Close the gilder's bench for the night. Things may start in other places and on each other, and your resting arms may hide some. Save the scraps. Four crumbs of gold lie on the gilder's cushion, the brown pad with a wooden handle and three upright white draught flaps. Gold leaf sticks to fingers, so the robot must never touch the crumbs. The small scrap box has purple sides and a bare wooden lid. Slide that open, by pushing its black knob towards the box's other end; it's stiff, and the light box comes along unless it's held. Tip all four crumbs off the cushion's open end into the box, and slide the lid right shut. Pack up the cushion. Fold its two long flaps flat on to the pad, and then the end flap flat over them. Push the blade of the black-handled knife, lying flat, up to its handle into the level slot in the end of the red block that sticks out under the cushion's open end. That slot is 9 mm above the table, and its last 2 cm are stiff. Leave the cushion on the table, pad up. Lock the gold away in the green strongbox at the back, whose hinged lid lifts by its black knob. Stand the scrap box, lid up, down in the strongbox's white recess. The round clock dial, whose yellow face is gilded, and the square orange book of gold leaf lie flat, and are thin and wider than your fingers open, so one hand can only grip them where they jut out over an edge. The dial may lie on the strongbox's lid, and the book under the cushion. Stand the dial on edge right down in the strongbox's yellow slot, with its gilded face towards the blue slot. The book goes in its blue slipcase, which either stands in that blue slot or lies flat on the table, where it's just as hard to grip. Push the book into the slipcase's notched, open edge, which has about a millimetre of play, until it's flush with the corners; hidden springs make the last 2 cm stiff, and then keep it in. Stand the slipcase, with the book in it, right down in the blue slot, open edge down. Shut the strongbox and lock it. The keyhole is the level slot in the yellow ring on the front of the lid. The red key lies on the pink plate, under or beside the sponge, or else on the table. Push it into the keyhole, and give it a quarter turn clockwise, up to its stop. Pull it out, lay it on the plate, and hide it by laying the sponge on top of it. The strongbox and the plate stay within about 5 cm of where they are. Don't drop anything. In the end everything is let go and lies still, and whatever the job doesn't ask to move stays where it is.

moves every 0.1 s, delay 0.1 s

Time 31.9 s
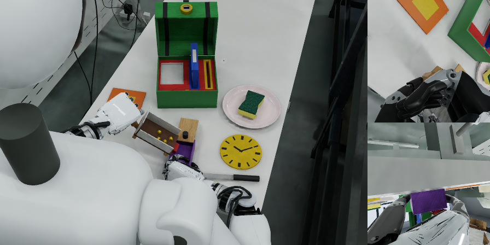C551 R495732398488541590401486493065e539696293 L463705416524588540576457549019e370702358

L505493499502501505490
L504493499502500505490
L504494498502500505490
L504494498502501503490
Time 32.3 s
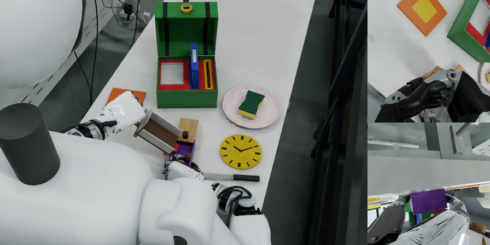C551 R495732398488541590401486493065e539696293 L464703415515589543580463547019e375702362

L503496499501501502490
L501498500
hold
hold
